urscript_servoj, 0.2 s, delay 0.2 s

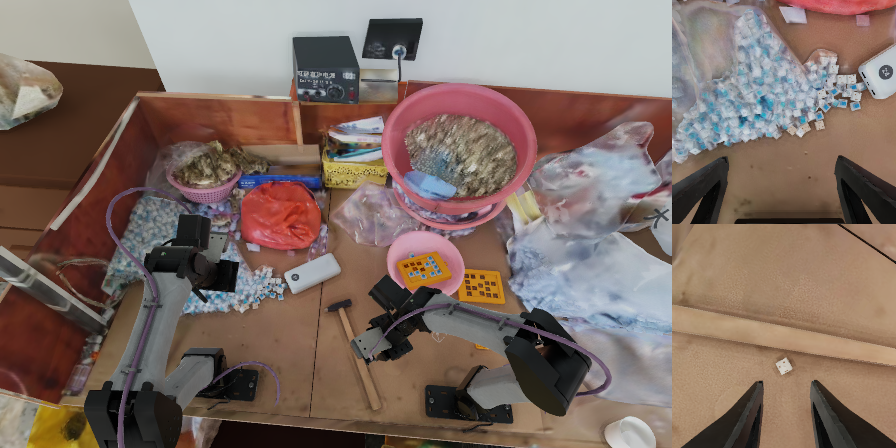R joints 50 82 40 -40 -23 -72, 99 -77 49, -22 34 -91, 83 56 1, 32. L joints 3 57 54 -68 1 3, 204 310 173, 33 0 -94, 0 -100 0, 71. Camera -156 23 981, 55 2 -83, 8 -100 2
servoj([0.8803, 1.4347, 0.6933, -0.6991, -0.4012, -1.2573]) # right
rq_move(165) # right
servoj([0.0600, 0.9930, 0.9375, -1.1801, 0.0187, 0.0600]) # left
rq_move(53) # left

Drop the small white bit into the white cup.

servoj([0.8814, 1.4474, 0.6877, -0.6832, -0.4440, -1.2743]) # right
rq_move(164) # right
rq_move(54) # left
